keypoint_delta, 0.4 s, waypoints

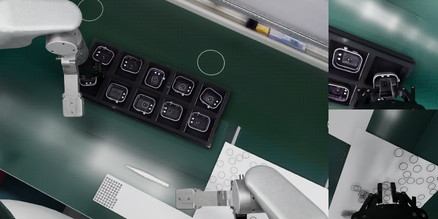R 166 906 40, 1 100 0, -5 0 100, 16. L -199 903 356, 0 100 1, -100 0 -5, 19. Camera 953, 0 96 28, 100 0 0

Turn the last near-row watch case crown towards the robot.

R500500500500500504500500495 L499501498511501466490501532
